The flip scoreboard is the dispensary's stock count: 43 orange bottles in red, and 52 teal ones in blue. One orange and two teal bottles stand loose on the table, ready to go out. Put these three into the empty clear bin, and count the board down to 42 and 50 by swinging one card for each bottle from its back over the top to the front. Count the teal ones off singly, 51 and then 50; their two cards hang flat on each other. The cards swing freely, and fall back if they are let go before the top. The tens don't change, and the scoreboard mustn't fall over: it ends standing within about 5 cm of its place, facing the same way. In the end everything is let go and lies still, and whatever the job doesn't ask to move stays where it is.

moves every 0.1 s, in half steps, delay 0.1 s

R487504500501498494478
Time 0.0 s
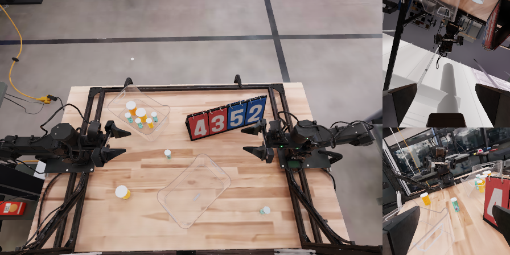C564 R544688326400504505506532595080 L440685325600499500501537593080

R471510499502498487478
R445514501505496478486
R426522500507494468500
R399530500509490455500
R379540499511488447500
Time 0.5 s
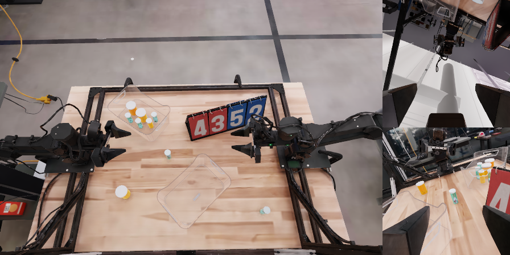C564 R532692326403523502508527596058 L440685325600499500501537593080

R370542504511488443500
R369540501511488443500
R371542502512488441500
R371542502512488441500
R376542502511488443500
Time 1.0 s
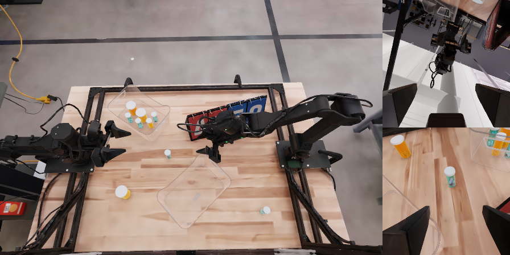C564 R500703327427568497508513599058 L440685325600499500501537593080

R380540502512490446500
R402534502509492455500
R422524503507492463500
R452516502505494478500
R473510500504498488500
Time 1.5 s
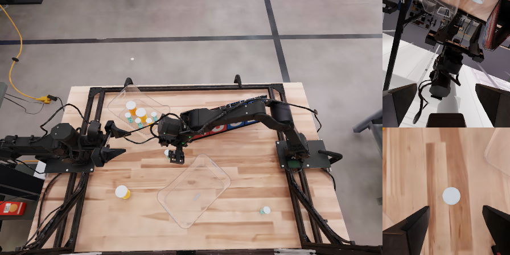C564 R476712327460592498503503600058 L440685325600499500501537593080

R482506500502500492500
R482506500502498492500
R490506502
R496502503
R499500502
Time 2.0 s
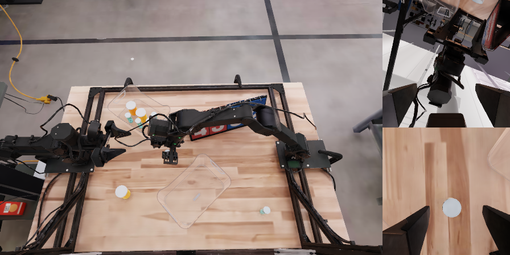C564 R472713327466594499502501600058 L440685325600499500501537593080

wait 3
R497526496
R497550492
R499560493
R499552497
R500526500500502500460
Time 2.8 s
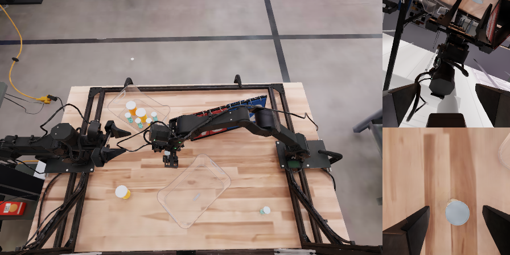C564 R471722326466594499501502600058 L440685325600499500501537593080

R500508500500502500460
R501500503500500500460
R500500500500500500474
R500500500500500500475
R500498500500500500475
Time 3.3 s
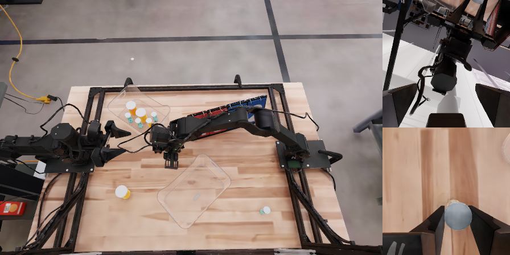C564 R472724326466594499502501600025 L440685325600499500501537593080

R502500501500500500475
hold
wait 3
R500474500 L495512484505504516500
R499446502 L492524467510508530500
R500406500 L486538448517512547500
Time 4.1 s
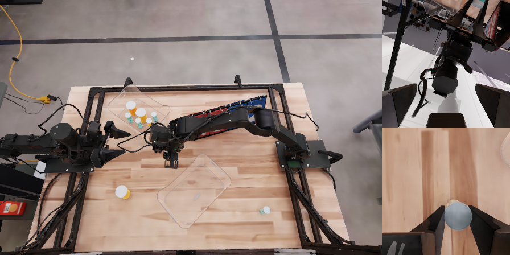C564 R471721326466594499502501600025 L440686323600505498500536593080

R499378497 L483544440521514556500
R518374469500498500490 L481548436522514563500
R537384440 L482548435520514562500
R560432405500496500490 L479548435521514560500
R570466385 L479550435523516561500
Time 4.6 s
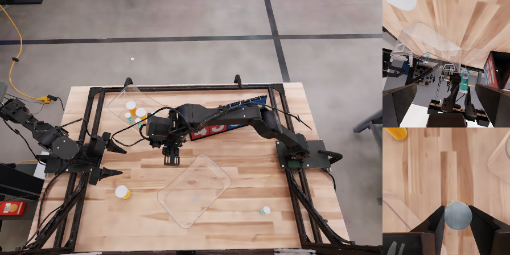C564 R476694318465594499501501600025 L435697307585553491499519598080

R575510379501496498490 L479548435520516562500
R574532381501496498490 L477546435520516562500
R554580415 L480542443519514555500
R533618447500498500490 L482536451517512547500
R514624480 L489524468511508532500
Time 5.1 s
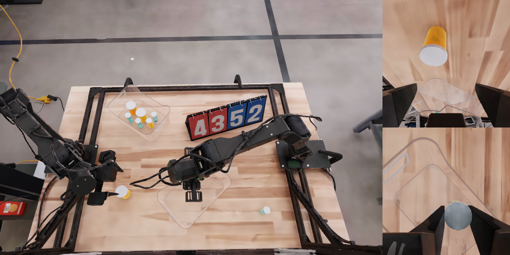C564 R492701291466594498498501600025 L430708292546589496507501600080

R505610494 L493516478505504521500
R501576498 L496508491503502508500
R499554502 L498504499
R499524502500498500514
R500508500500498500514
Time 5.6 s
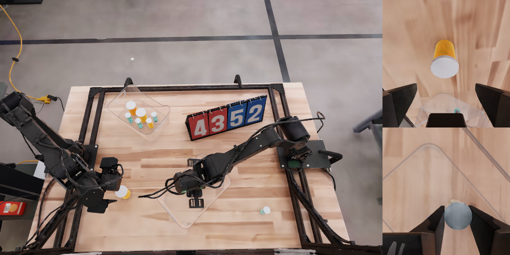C564 R493722290465594498497501600025 L429711288535594498510498599080

R502502501500500500513
hold
hold
hold
hold
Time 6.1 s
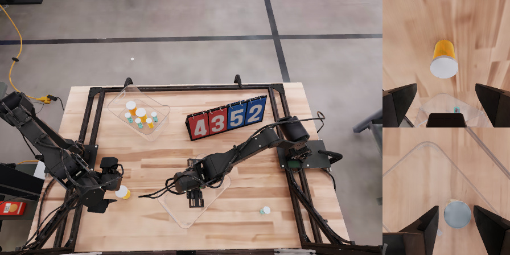C564 R493723291465594498497501600038 L429711288535594498510498600080

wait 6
R500472500 L501518498
R500442500501498498500 L501534498
R522412493501496498519 L500548500
R545398487499496497519 L500552500
R590428472499494497512 L500544500
R625464462 L500534500
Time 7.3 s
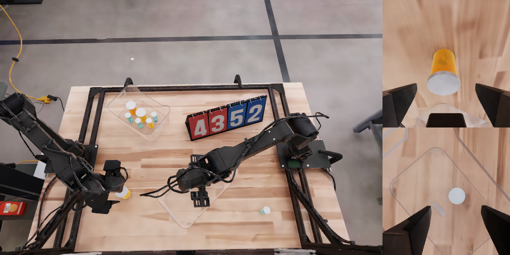C564 R500706289467594498494501600056 L429720288535594498510498599080

R642492458501494498500 L501518498500500500460
R642496460501494498500 L500508500502500501460
R642500460502494496500 L500500500500500500460
R640500459502494496500 L500500500500500500460
R642502460 L500500500500500500460
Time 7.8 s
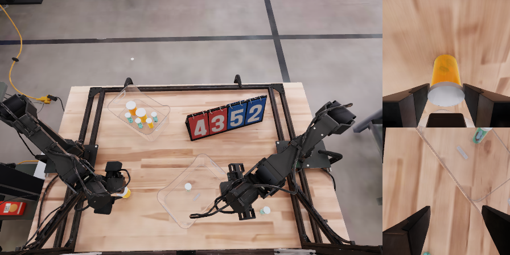C564 R534702278469595496489500599056 L429724289535594499510498599045

R642502460499496497500 L501500498500500500460
R627516466499494497500 L500500500500500500460
R613530468499494497500
R563544482501496498500
R519548494501498498500
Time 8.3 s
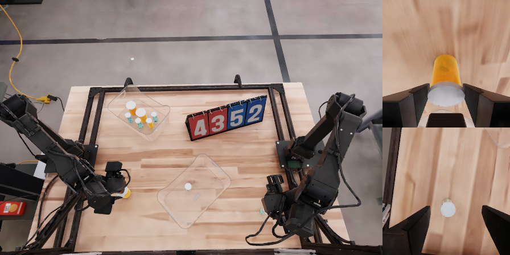C564 R565706269471596495484500599056 L429724288535594499510498599045

R497530501
R500510500
hold
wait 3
R501518498 L503476499497500496490
R500536496 L503450499493500492490
